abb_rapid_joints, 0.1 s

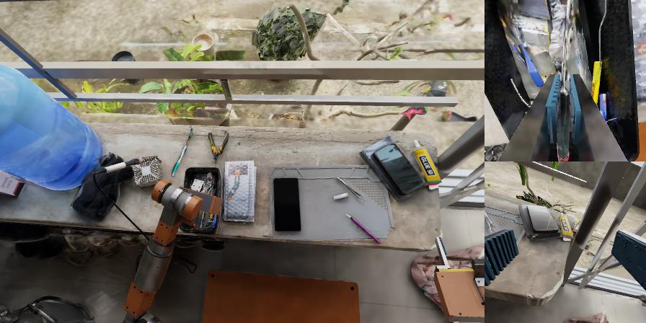R joints 70 -69 -83 -118 14 29 -8, 392 -401 143, 94 -1 -35, 10 -96 27, 88. L joints -104 -100 114 -102 6 110 -11, 473 253 48, 15 -2 -99, -20 -98 -1, 8. Camera 304 33 870, 34 12 -93, 8 -99 -10
T_ROB_R: MoveAbsJ [69.6,-69.1,-83.0,-118.3,13.7,28.9,-8.0], vmax, fine, tool0;
T_ROB_R: g_MoveTo 88.0;
T_ROB_L: MoveAbsJ [-104.4,-100.1,113.8,-101.8,6.0,110.5,-11.2], vmax, fine, tool0;
T_ROB_L: g_MoveTo 7.5;

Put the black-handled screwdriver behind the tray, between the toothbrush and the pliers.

T_ROB_R: MoveAbsJ [69.4,-68.9,-83.0,-117.9,13.7,28.4,-8.0], vmax, fine, tool0;
T_ROB_L: MoveAbsJ [-104.9,-100.3,113.8,-102.5,5.9,111.7,-11.2], vmax, fine, tool0;
T_ROB_L: g_MoveTo 0.0;
